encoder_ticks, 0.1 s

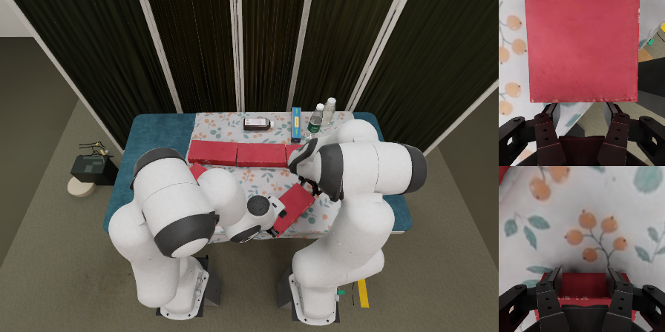R joints 13 8 -14 -154 20 154 -19, 375 -256 38, -11 13 -99, -72 -70 -1, 51. L joints 97 -6 -159 -167 -4 183 -57, 193 -68 41, 12 -13 -98, -72 -69 0, 51. Camera -158 -10 1103, 52 2 -85, 3 -100 0
2193,2139,1893,295,2280,3799,1828,51,3157,1981,242,145,2001,4125,1404,51

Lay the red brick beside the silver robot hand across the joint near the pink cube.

2202,2133,1898,277,2282,3806,1847,51,3207,1957,198,168,2008,4126,1404,51
